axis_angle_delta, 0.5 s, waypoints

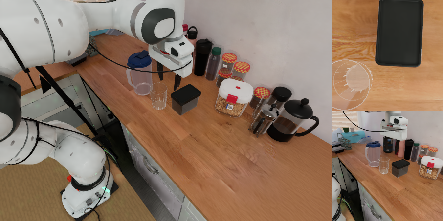R 419 -34 416, 1 1 -100, -6 -100 -1, 83. Camera 19 -422 865, 47 47 -74, 71 -71 0

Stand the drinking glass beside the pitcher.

position: 0.1 0.1 -0.2; rotation: -0.83 0.54 -0.10 0.5; gripper: 8.4
